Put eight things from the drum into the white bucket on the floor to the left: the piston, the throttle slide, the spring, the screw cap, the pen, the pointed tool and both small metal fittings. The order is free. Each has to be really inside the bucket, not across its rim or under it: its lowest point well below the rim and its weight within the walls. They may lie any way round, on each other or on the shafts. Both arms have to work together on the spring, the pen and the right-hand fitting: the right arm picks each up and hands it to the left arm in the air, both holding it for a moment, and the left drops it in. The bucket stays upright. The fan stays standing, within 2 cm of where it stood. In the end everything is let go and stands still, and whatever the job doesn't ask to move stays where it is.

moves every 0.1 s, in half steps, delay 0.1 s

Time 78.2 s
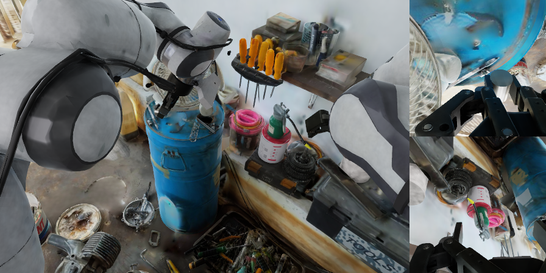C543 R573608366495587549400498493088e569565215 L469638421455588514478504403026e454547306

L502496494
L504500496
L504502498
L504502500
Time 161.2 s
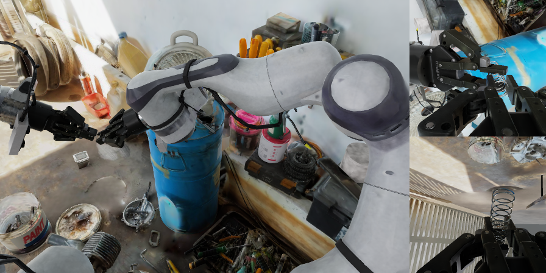C543 R426645397416554503505513401020e566566338 L424639395583554512445583508020e417544293

L506500502
L506500502
L506500504
L506500504
L506500504
L506500502
L506500502
L506500502
L504500502
L504500502
L504500502
L504500502
L504500502
L504500502
L504500502
R498498496 L504498502
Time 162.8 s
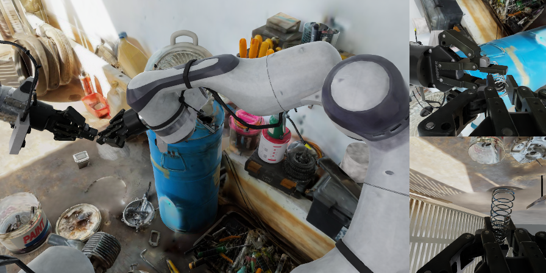C543 R426645397416554503505513401020e566566338 L425639395583555512444583508020e417544293

R498498496 L504498502
R498498496502500500518 L504498502
R498498496502500500518 L504498502
R498498496502500500518 L504498502
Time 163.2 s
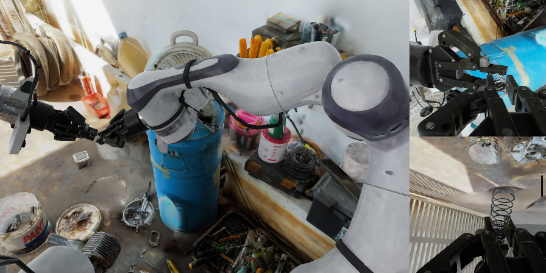C543 R426645397416554503505513401029e566566338 L425639395583555512444583508020e417544293

R500498498502500500509
R506498506 L490502497
R509498510 L486502497
R511498509 L486502497
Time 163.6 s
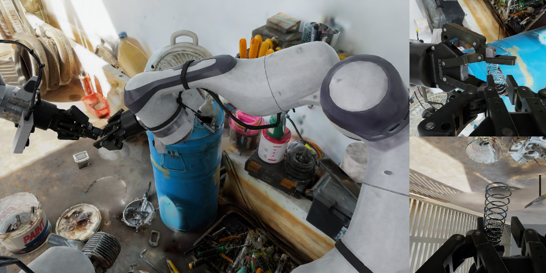C543 R425645396416554502506513401038e565566338 L427639396583554512445583508020e418544293

R511498509 L486502497
R511498509 L486502497
R511498509 L488500497
R511498509 L492500496
R535484510 L496500498
R561468509
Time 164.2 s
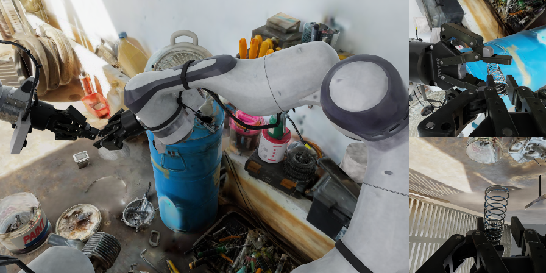C543 R425644396416554502506513401038e567566338 L425639395583554513445583508020e417544293

R574460504
R592464505498508494500 L476518493
R601476506495512486500 L453536489498502502490
R600484504493516482500 L437548485
